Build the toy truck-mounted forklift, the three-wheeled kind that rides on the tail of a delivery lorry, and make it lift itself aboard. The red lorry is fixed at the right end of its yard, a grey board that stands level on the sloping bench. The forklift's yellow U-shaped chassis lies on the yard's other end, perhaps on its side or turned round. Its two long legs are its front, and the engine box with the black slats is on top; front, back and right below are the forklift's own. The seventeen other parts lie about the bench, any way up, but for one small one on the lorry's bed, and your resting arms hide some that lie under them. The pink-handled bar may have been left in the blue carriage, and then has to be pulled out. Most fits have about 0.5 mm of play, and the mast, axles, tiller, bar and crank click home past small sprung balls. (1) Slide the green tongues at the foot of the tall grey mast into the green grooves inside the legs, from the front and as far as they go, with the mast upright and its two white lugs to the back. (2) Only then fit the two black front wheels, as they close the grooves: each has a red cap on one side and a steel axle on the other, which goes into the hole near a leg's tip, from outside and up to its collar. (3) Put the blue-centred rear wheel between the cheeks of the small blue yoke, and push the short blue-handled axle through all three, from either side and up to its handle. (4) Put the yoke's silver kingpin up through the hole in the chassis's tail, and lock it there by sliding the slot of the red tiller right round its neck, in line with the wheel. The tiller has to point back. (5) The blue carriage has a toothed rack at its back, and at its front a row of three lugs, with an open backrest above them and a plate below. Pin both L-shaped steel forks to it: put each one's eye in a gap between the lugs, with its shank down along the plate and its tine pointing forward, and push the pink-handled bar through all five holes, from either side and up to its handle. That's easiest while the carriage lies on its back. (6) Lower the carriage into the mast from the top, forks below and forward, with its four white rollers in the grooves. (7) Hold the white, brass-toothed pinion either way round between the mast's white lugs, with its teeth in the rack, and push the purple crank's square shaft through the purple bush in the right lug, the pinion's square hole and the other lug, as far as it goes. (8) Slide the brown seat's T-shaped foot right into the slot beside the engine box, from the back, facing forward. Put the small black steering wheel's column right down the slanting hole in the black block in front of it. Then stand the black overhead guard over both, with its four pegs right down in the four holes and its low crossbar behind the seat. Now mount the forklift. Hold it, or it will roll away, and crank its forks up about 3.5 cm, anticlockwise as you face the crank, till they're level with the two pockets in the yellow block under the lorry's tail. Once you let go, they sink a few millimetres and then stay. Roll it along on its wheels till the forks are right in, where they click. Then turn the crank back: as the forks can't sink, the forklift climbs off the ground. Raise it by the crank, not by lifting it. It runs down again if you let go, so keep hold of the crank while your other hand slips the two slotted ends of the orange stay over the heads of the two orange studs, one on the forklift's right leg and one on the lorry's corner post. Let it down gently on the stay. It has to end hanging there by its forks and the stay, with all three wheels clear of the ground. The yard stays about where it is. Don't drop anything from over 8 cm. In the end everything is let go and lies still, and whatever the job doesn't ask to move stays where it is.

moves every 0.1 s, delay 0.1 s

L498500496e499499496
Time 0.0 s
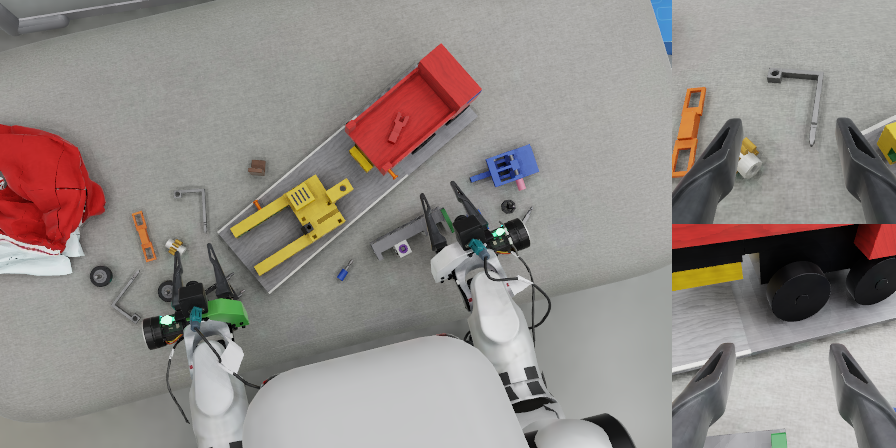C583 R538740290465527590593496537042e560713212 L455742268477529593597504523041e472714189

L492499484499501499500e496497485
L485497469498503498500e492494472
L483492458498505498500e490488462
L486485454498508498500e488482457
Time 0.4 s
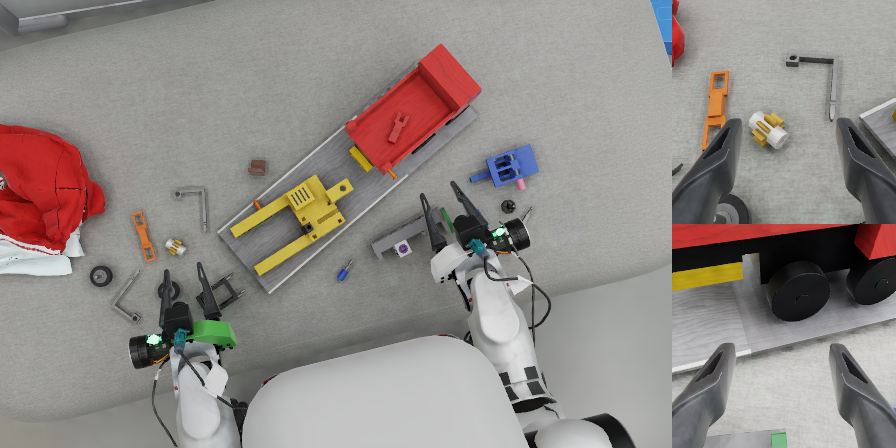C583 R538740290465527590593496537042e560713212 L451740260480530593598502520041e470711182

L493479455497512499500e487477457
L502475460497515500500e488473460
L509475467497516500500e489473467
L511479476497514499500e491476476
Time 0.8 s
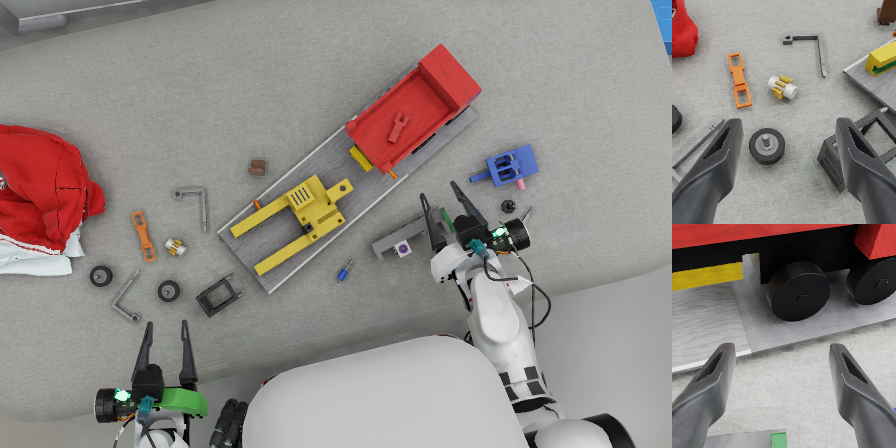C583 R538740290465527590593496537042e560713212 L449730243499532595600501501041e466703166

L508487485498509499500e494485486
L503496494499503500500e498494495
hold
hold
